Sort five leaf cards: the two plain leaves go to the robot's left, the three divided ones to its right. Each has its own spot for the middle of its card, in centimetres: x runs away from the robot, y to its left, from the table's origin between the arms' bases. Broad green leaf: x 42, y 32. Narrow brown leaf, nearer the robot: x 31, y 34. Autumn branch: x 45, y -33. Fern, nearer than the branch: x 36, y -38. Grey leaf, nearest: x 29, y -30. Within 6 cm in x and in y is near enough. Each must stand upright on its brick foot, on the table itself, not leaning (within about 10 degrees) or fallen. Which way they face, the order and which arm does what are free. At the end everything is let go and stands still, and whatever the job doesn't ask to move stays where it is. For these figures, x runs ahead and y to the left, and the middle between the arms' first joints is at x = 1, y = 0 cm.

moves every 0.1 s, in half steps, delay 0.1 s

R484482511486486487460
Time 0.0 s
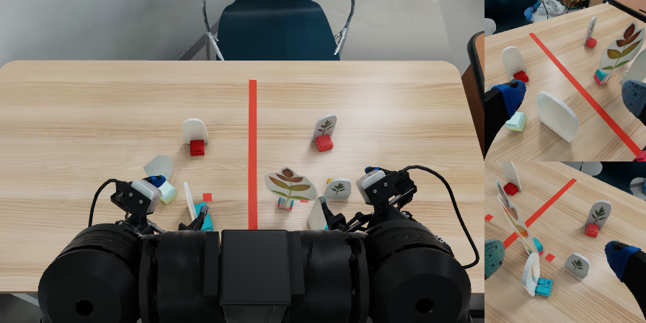C563 R544685336457542580585488552093e570647243 L475681329557530576581493442092e438647239

R473466522472472475460
R460448533471456465460
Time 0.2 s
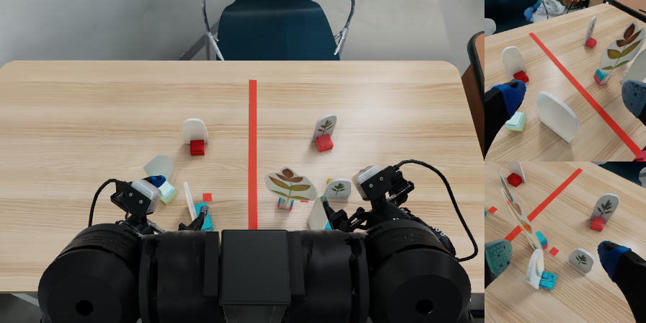C563 R541685336454551573581490558070e573647246 L475681329557530576581493442092e438647239

R458458529465452460472e587478645
R449472517463450459484e564476667
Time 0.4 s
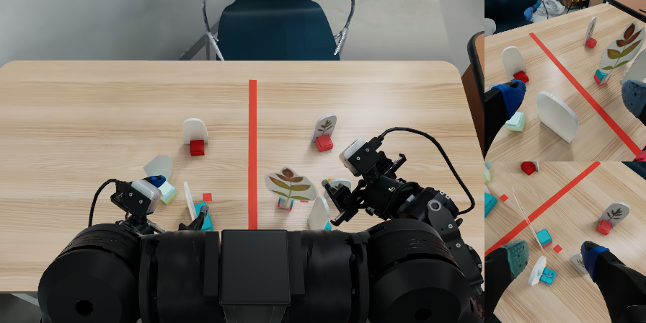C563 R537680339451565558569490571043e580646258 L475681329557530576581493442092e438647239

R450482515464452456495
R446498508466458464500
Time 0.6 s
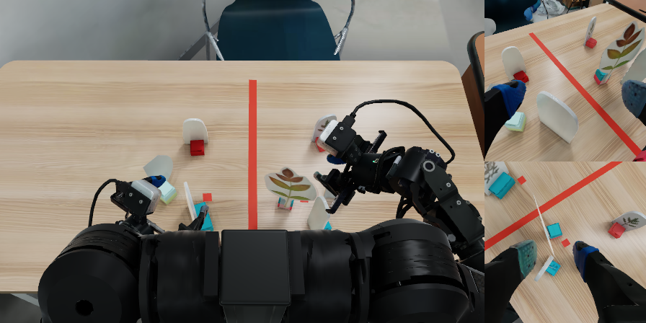C563 R532678340452578540555492583033e585645274 L475681329557530576581493442092e438647239

R442504509470462467500
R459502510484478482500e473500585
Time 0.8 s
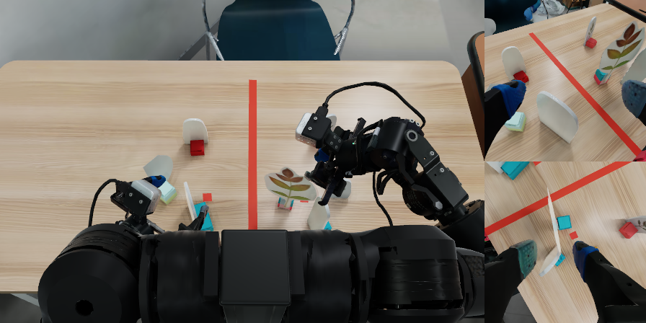C563 R527679340458588523542496591033e583647287 L475681329557530576581493442092e438647239

R488500508496494495500e498486530
R509504503
